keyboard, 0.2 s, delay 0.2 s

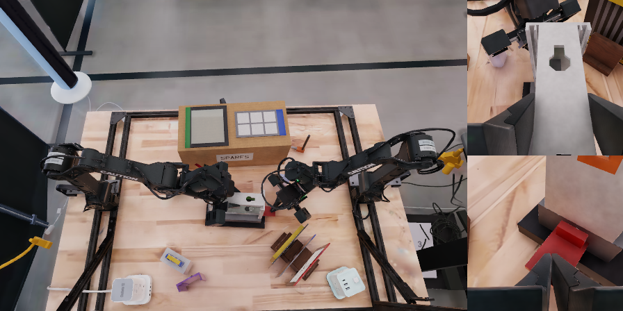R 134 995 247, -66 62 -42, -54 0 84, 0. L 3 868 250, 76 65 -4, -4 0 -100, 38. Camera 1034, 0 91 41, 100 1 0

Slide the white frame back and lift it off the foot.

L> d6 r1 x38
